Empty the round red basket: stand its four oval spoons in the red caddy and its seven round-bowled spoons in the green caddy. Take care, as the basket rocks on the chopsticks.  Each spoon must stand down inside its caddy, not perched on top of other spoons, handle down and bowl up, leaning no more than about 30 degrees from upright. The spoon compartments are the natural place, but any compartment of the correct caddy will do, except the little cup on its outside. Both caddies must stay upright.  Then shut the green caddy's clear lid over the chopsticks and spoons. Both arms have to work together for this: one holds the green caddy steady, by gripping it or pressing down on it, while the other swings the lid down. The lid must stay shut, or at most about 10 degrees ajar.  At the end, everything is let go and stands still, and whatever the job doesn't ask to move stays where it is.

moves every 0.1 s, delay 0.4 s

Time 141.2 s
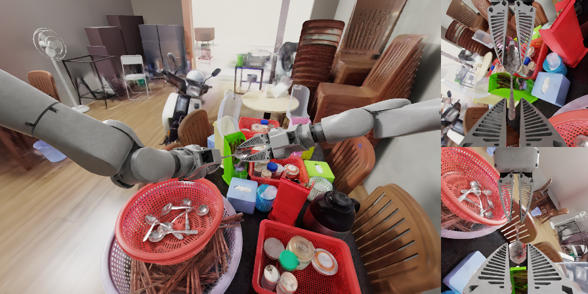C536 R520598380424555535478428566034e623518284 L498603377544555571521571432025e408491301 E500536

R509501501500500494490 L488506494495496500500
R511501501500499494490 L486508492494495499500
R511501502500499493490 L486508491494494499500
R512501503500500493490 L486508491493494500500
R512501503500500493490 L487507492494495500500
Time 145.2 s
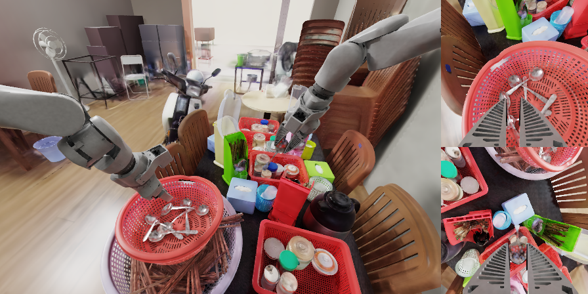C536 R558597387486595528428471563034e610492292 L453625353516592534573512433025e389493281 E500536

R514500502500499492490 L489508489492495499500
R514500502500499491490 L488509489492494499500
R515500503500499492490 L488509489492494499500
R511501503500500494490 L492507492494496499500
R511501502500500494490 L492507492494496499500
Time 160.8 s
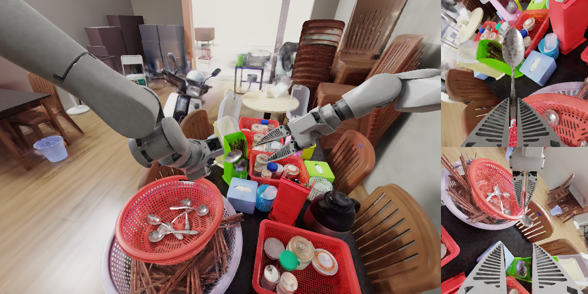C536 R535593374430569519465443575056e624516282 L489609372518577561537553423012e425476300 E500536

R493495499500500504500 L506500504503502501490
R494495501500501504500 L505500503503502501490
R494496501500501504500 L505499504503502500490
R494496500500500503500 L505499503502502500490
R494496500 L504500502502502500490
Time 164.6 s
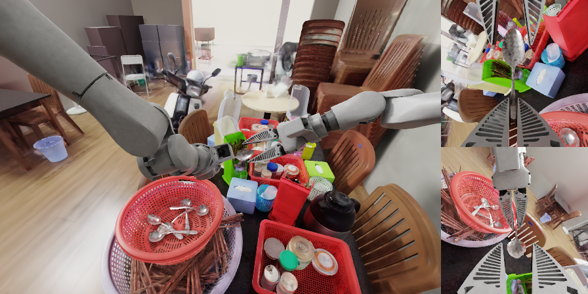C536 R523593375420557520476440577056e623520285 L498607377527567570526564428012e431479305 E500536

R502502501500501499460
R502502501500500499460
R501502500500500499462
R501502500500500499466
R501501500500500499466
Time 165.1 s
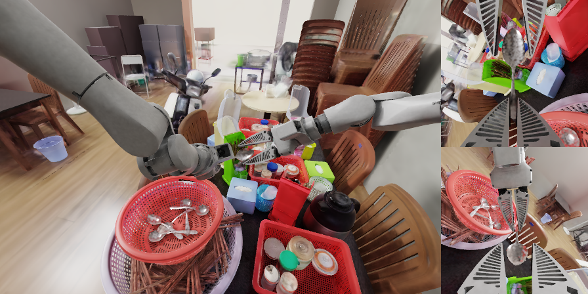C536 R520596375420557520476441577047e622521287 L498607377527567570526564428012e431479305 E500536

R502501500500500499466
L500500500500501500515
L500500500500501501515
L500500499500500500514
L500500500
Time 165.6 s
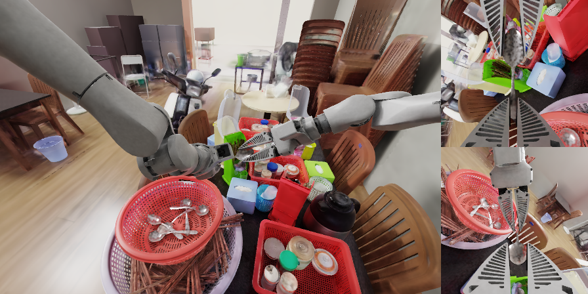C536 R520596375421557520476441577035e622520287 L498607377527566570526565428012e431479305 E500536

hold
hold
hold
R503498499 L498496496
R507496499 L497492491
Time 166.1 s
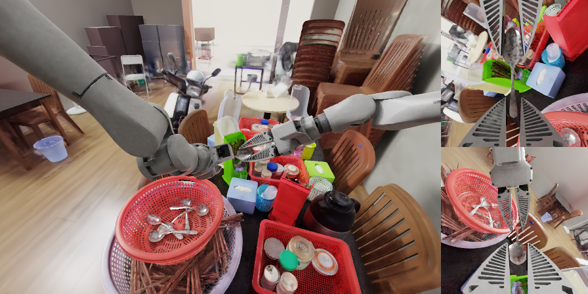C536 R520596376421558520476441577035e622520287 L498607377527566570526565428025e430478304 E500536

R509494500 L495489490
R510493501 L494490490
R510493501 L494490490
R509493501 L494491490
R509496505501500497490 L491498494498501502500
R510498508501499494490 L488506498496502502500e495494493
R511499511502499492490 L487509500496502502500
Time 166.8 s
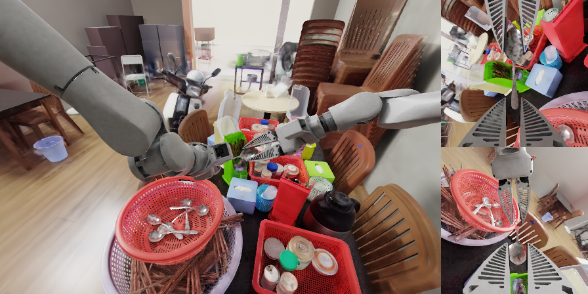C536 R524595375421559519475441577035e623520286 L498603373528566570526565428025e428476302 E500536

R511499511502499491490 L488507502496502501500
R507498509502499493490 L492505502497502501500
R507498509502499493490 L491504502497502501500
R510499509501499492490 L490507500496502501500
R511499511502499492490 L488507501496502501500
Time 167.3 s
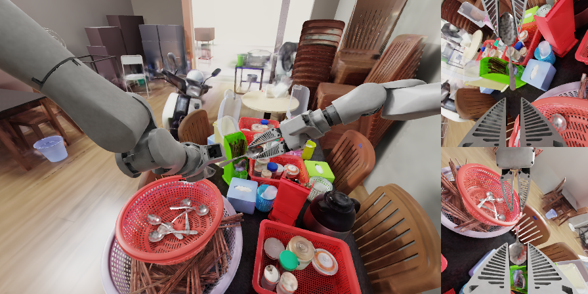C536 R529594377426565519469443576035e622517286 L493605370527571565522561424025e425473298 E500536

R511498511502499492490 L487507502496502501500
R509498509502499493490 L490505502497502501500
R509497509502499493490 L491505502497502501500e487505497
R510497510502499492490 L489507501497502501500e484507497
R511497511502499492490 L485509500496501501500
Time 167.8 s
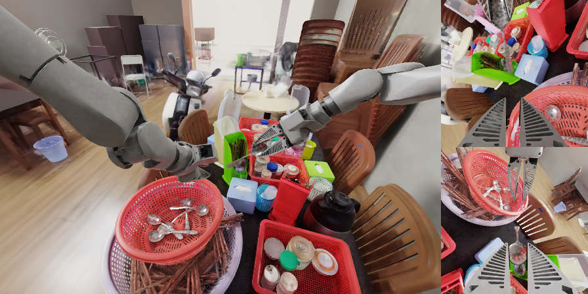C536 R534595380435574519460446574035e620513289 L488609369528576558518556419025e422473296 E500536

R511497510502499492490 L485510499495502501500
R510497509502499493490 L488507501496502501500
R510497509502499493490 L490506502497502501500
R511498509502499492490 L489507501497502501500e486509498
R511498509502499492490 L488507501496502501500e482511497
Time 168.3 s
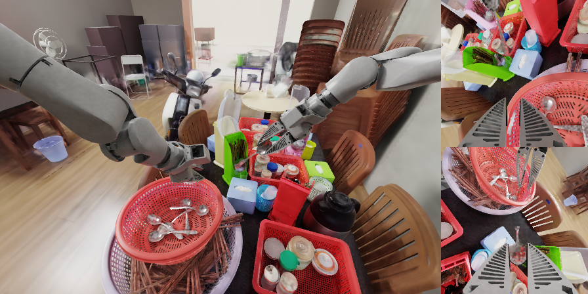C536 R539595384446582519451451572035e617509291 L483613368529580552513550415025e417475295 E500536

R512498509502499492490 L485509500496501501500
R511498508501499492490 L487508501496501502500
R511498507501499492490 L488509499496502502500
R512498507502499492490 L489508500496503501500e488510499
R513498508502499492490 L488509499496503501500e485513498
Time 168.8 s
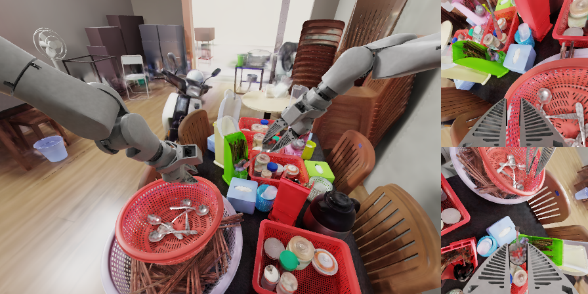C536 R545595387457588520443456570035e614505294 L477617368530584545509545411025e412478294 E500536

R513499507501499492490 L485510500496501501500
R511499506501499493490 L487509500496501501500
R511499506502499492490 L488509500496502501500
R512499506502499491490 L489509499496502501500e492511501
R511499504501499491490 L488510499495502502500e490513501
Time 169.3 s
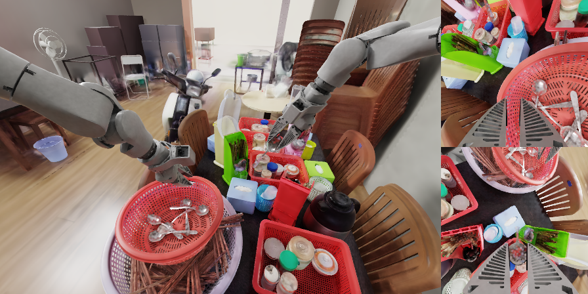C536 R551595389469593521436464568035e611501296 L472621368529588538504539408025e408481294 E500536

R512500504501498492490 L486511499495502502500
R510500504501499493490 L487510499496502501500
R510499503502499493490 L490509499496502501500
R511499503502499492490 L489510499495502501500
R511499503502498491490 L488511499495503502500e496511504
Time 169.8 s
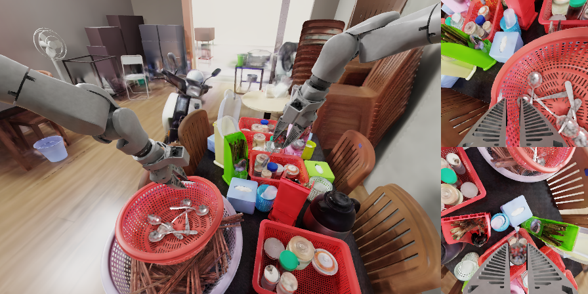C536 R556595392482596522430472566035e607498298 L467625367528591530499532405025e405485294 E500536

R511500502501498490490 L488511499495503502500e495513504
R507500501501499494490 L490510498496501501500
R507500500501499493490 L491510499496501501500
R510500500502499491490 L492509499496503501500
R510500500502498490490 L490511499495504502500
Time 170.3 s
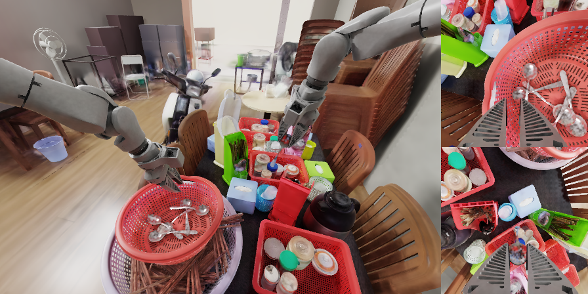C536 R562595393496597524425481564035e604495299 L461630367527594522494524403025e405488296 E500536

R509500500501498491490 L491511499495503502500
R509501496501499492490 L492511500495503502500e503511509
R511502493501499492490 L493511499495503502500e503512509
R511502491501499493490 L492513497495503501500
R510502492502499494490 L493512498495503501500
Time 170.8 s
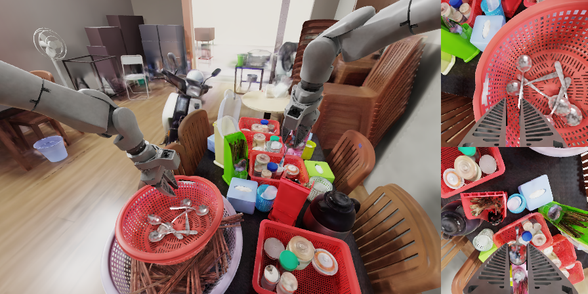C536 R567595393509596526422491562035e601491299 L457635366526596513490516402025e406492299 E500536

R506501495501499496490 L496507500497502501500
R500501495 L498505500498502501500
R499502493 L499504499
R499502492 L498504500498501501500
R499501493 L498503500
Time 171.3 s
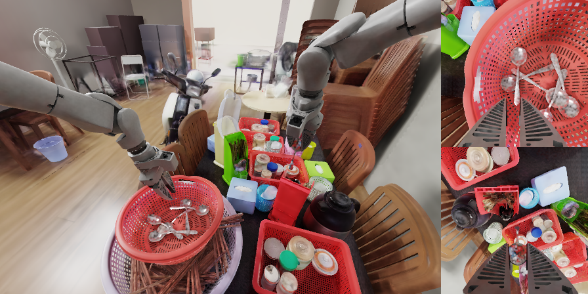C536 R573597389521594527420500560034e600488298 L453640365524597505485508401025e408496304 E500536

R499501494 L499503500498501500500
R499502495 L500503499498502500500
R498502496 L500502500
R498501496 L500502500
R499501496 L499502500499501501500
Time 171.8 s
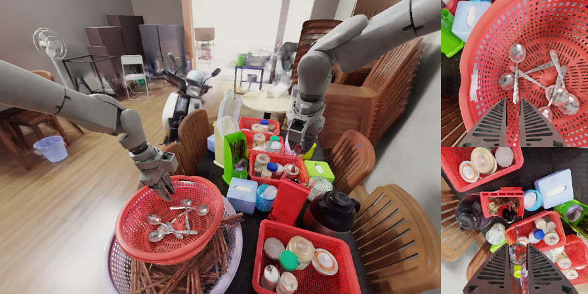C536 R573598385522594527420501560034e600486297 L452642365523597502484505402026e410498306 E500536

R499501497
R499501498 L500501500
R498500498 L500501500499501500500
R498500498 L500501500
R499501498 L500501500
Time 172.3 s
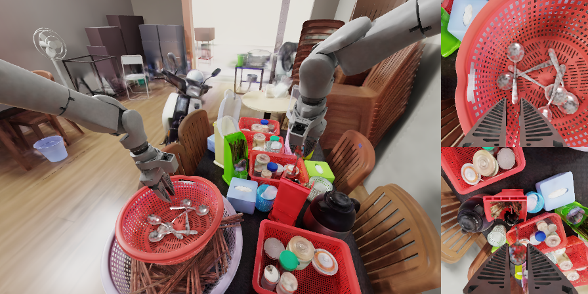C536 R573599382522594527420501560034e601485295 L452643365522598499482503402026e411499307 E500536

R499501499 L500501500499501500500
R499500499
R498500499 L500501500
R498501499 L499501500
R498501499 L499501500499500501500
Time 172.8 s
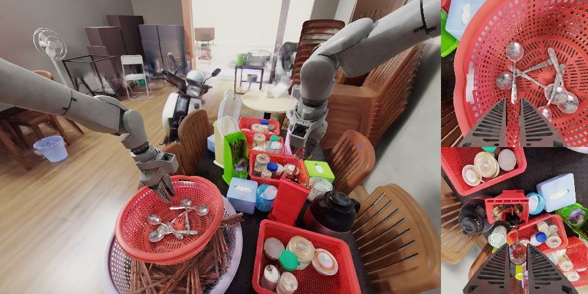C536 R573599380522594527420501560034e602485294 L452644365522598498482502402026e412499308 E500536

R499501499 L499501500
R499500499 L500501500
L499502500499500500500
R499500500 L499502500
R499501499
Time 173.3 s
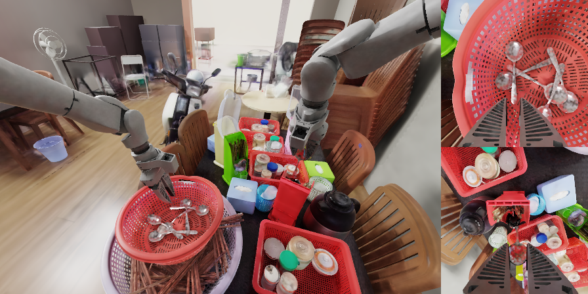C536 R573599379522594527420501560034e602484294 L452644365521598497481501402026e413500308 E500536

hold
hold
R498500501
R498500501
hold
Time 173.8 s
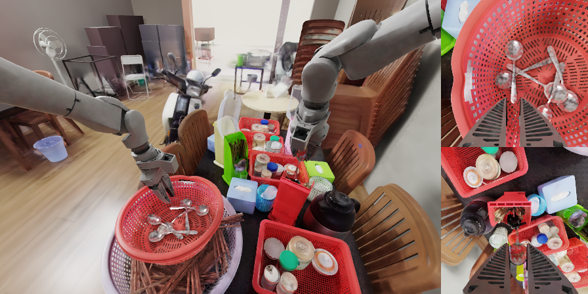C536 R573600378522594527420501560034e603484293 L451645365521598497481501402026e413501309 E500536

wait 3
R500503497500500503490 L501506500
R501507494499500505490 L502512499
R501509492499501506490 L503516500
R500509492499500506490 L503516500
R500508492498500506490 L503516500501501499500
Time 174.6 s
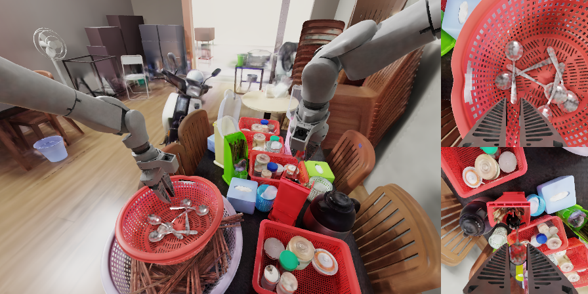C536 R573600378520594528420500560034e603484293 L452645365521598496480500402026e413501309 E500536

R500508492498500506490 L503515500
R501506494499500505490e515513493 L501511500
R502508499498500503490e511516499 L501508501
R501513500496500503490 L501507502
R503517502496500502490 L500507502
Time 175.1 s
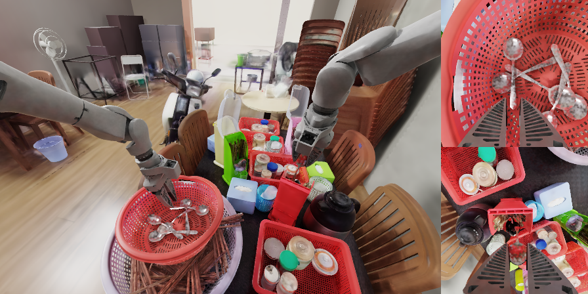C536 R573604374511596526421493561034e609487289 L453652364522597496480501402026e415505311 E500536

R503516502496499502490 L500507501
R502515503496499503490 L501506501
R502515504496499503490 L501506502
R501516504496499503490 L500507502
R500513501497500502490 L500505501
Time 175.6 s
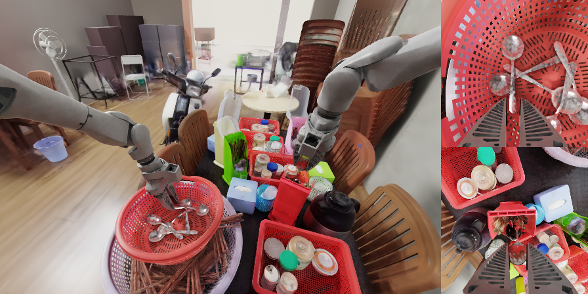C536 R575609375506597522421491561034e613493290 L454656364522597496480501402026e415508312 E500536

R499513500497500501490 L500503501
R497514500497500501490 L499501502
R497516500497499501490 L499501502
R498516499496499500490
R498516500496500500490
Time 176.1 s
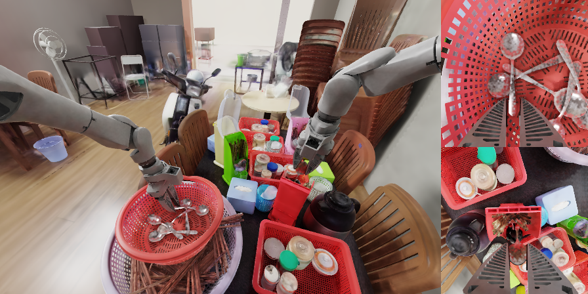C536 R577616377503598517421492561034e612499294 L455658364522597496480501402026e416510313 E500536

R499517499497500500490
R500517498497500500490
R498510499
R497510499498499500490 L499500501500500500474
R497513499498499499490 L499500501500500500474
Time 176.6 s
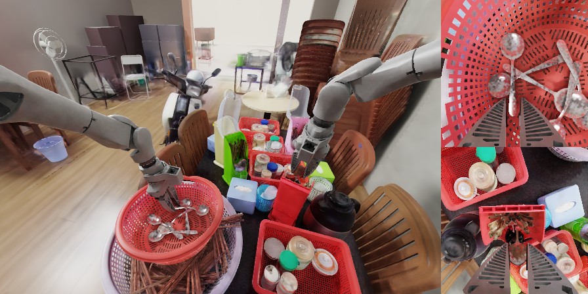C536 R577623378503599513421494561034e609503298 L455658364522597496480501402026e416510313 E500536

R498516499497500499490 L500500501500500500488
R498516500497500499490 L500500500500500500488
R498517498497500499490 L500500500500500500488
R499517497497500498490
R499517497497500499490
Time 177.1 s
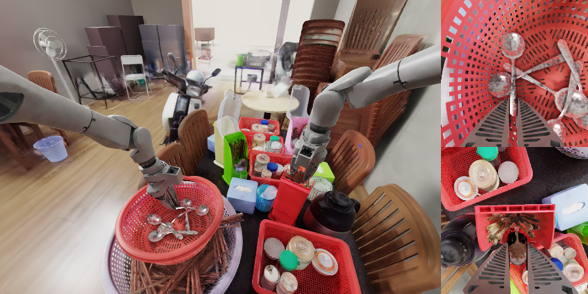C536 R578628378504599510421497561034e607507301 L455658364522597496480501402013e416510313 E500536

R498512498
R498507497498500500514 L500495500
R496502498499500500512 L500491500
R497501498499500500511 L499488499
R497500498 L498488499
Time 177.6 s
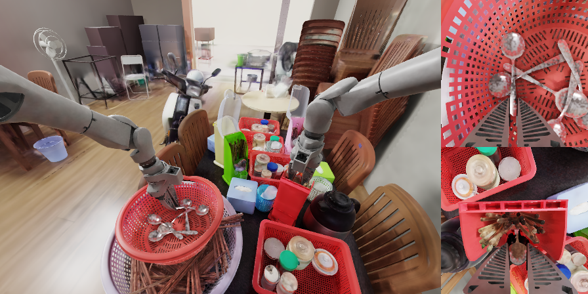C536 R578636378507600507421501561034e604511305 L455658364522597496480501402013e416510313 E500536

R498494499500500501500 L497487499
R498488500 L498485498
R499484501502500502500 L498485498
R499484501 L498485499
R502484502502500501500 L498485499
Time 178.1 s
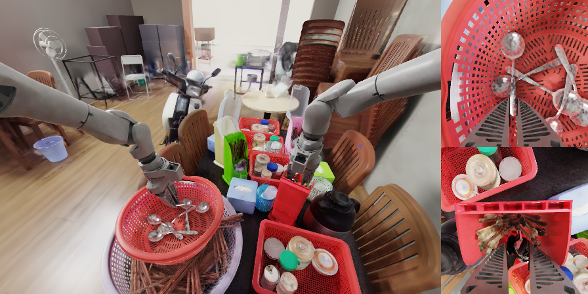C536 R578637378507600506421502561044e604512305 L455654365523597497479502402013e415507312 E500536

R503484502502500501500 L498485498
R503484501 L498485498
R503484501502500501500 L498485498
R502489499 L498489498
R502489500503500500500 L498489498
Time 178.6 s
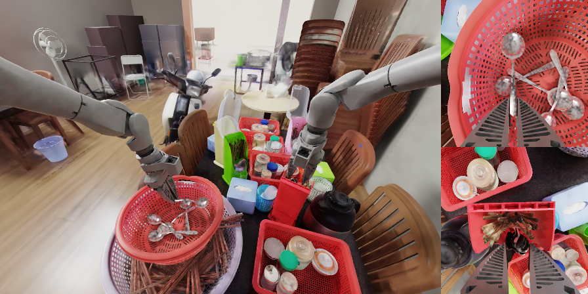C536 R577630379504600509421498561044e606508302 L455646365523597497479502402013e414502310 E500536

R501487502504500499500 L498488498
R501484502505500498500 L499486499
R501483502505500498500 L499485498
R501483502506500498500 L498485498
R501483503506500498500 L498485498
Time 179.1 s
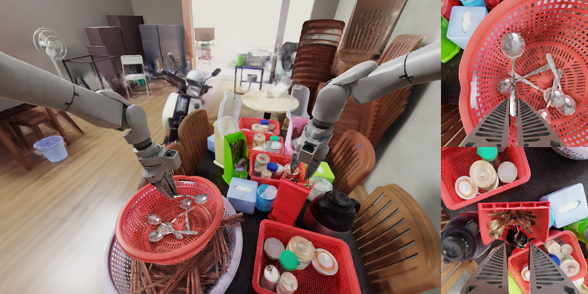C536 R578623379503599512421495561044e609504299 L455640365523597497479502402013e413498307 E500536

R501483503505501498500 L498485498
R501483503505501498500 L499485498
R502488501504500499500 L499490498
R502494501 L499496498
R501498501 L498500497
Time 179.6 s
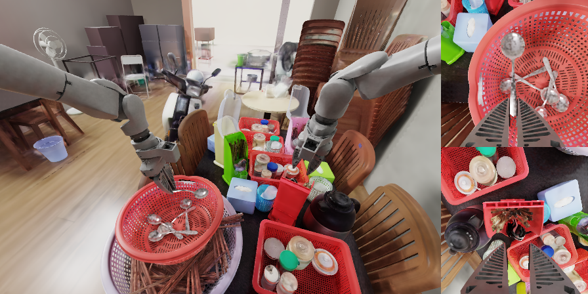C536 R578616379507598520421493561044e611498294 L455632365523597497479502402013e412494305 E500536

L498501497
L498501497
hold
hold
hold
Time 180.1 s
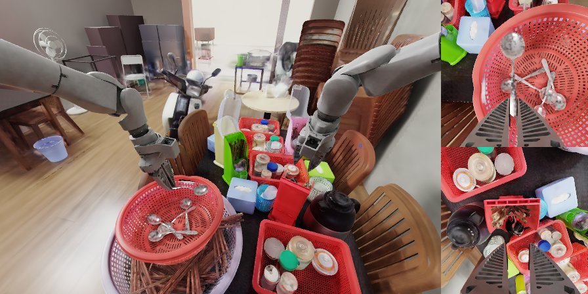C536 R579612379508597524421491561044e612496292 L455629365523597497479502402013e412491304 E500536

hold
R495498501499501502521 L503497501501498499490
R489495502499502504521 L505493502503496499490
R485493501498502506512 L506491504504495498490
R486493500498502506500 L507490505504496498490
R487493500498502505500 L506491505504496498490
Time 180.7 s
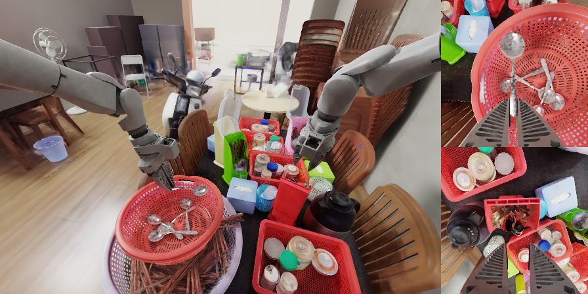C536 R579612380508597524421491561049e612496292 L455629364523597497480501402013e411491303 E500536

R486493500498502505500 L507491504504495498490
R490496499498501504500 L504494503503497499490
R490496499498501504500 L506494504503497499490
R487495500498501505500 L509494506504496499490
R485494501498502506500 L511493507505495498490
